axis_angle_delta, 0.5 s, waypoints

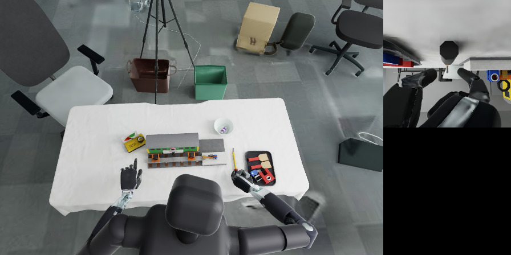R 338 -257 34, 88 14 -46, -15 99 1, 32, tips 17 14 127, 21 76 147, 6 39 86, -11 34 83, -29 33 81. L 296 264 161, 83 13 -55, 52 20 83, 56, tips -35 -4 127, -37 80 145, -11 34 85, 6 36 82, 22 39 80. Camera -10 -12 1197, 46 2 -89, 7 -100 2

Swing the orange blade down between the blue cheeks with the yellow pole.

right position: -2.7 -4.2 7.7; rotation: -0.82 -0.56 -0.13 0.7; gripper: 7.9; thumb: 0.1 -1.6 -0.2; index: 0.1 1.7 0.0
left position: 0.0 0.0 0.0; rotation: 0.38 -0.18 -0.91 0.1; gripper: 6.0; thumb: 0.0 0.0 0.0; ring: 0.0 0.0 0.0
